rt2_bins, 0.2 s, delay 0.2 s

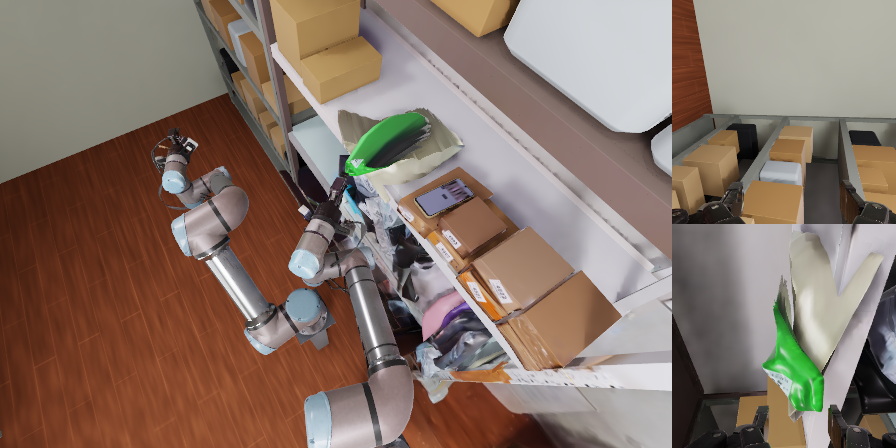R 280 480 601, 79 61 -8, -9 -1 -100, 51. L -105 1182 349, 31 92 -23, 6 23 97, 78. Camera -21 34 1403, 23 37 -90, 85 -52 0

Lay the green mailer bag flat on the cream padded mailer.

0 126 127 128 128 128 130 108 128 128 128 128 128 128 24
